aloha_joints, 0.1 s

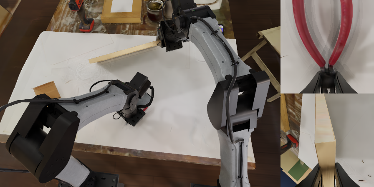R joints 20 131 127 -53 -19 88, 515 16 179, 38 48 -79, -77 -32 -56, 17. L joints -28 96 52 -43 -4 8, 254 108 24, 9 3 -100, -58 -81 -8, 17. Camera 5 -3 721, 45 11 -88, 11 -99 -7
[-0.487, 1.675, 0.913, -0.743, -0.070, 0.141, 0.18, 0.352, 2.278, 2.219, -0.929, -0.327, 1.539, 0.17]

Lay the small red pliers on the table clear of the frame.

[-0.497, 1.658, 0.870, -0.694, -0.073, 0.133, 0.11, 0.352, 2.278, 2.219, -0.929, -0.327, 1.539, 0.14]
